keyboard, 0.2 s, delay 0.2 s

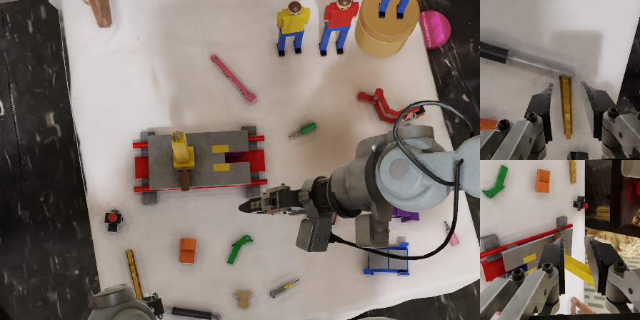R 15 1164 215, -71 70 2, -70 -71 -9, 21. L -171 1333 87, -6 97 23, -97 0 -25, 24. Camera 1359, 0 97 24, 100 0 0

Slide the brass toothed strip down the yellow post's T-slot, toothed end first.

L> d1 x24
